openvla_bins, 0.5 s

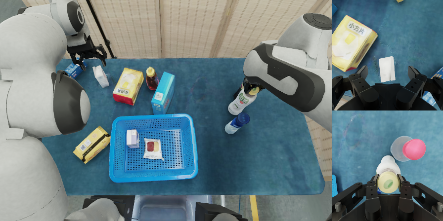R 346 -83 709, 0 37 93, 99 -10 5, 37. L -334 -203 832, 7 63 78, -97 22 -8, 85. Camera 843, 0 -36 -93

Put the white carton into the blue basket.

116 117 93 128 128 128 1 132 138 157 128 126 123 159
